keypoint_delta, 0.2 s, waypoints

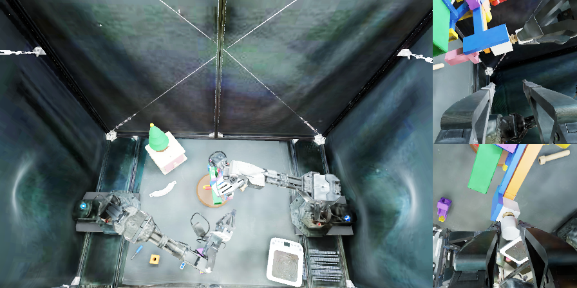R 79 960 262, 1 100 -3, 84 1 55, 19. L 84 998 181, 42 5 91, 26 -96 -7, 32. Camera 1256, 2 90 44, 100 -2 0

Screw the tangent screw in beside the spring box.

R501501502511500513486500477 L500500500501495500499504500
